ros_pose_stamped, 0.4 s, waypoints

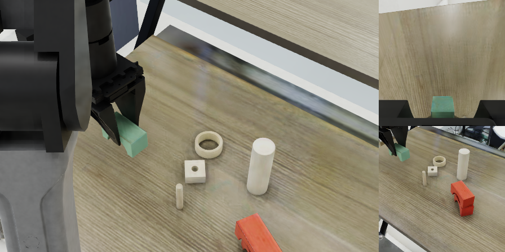R 272 169 67, -6 -5 -100, 99 -10 -6, 27. Camera -40 -176 610, 52 39 -76, 60 -80 0
pose: {position: {x: 0.2721, y: 0.1687, z: 0.0674}, orientation: {x: -0.741, y: -0.670, z: 0.040, w: 0.001}}
gripper: {position: 0.0269}

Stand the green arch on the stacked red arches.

pose: {position: {x: 0.2634, y: 0.0071, z: 0.1263}, orientation: {x: -0.824, y: -0.566, z: 0.006, w: -0.002}}
gripper: {position: 0.0158}
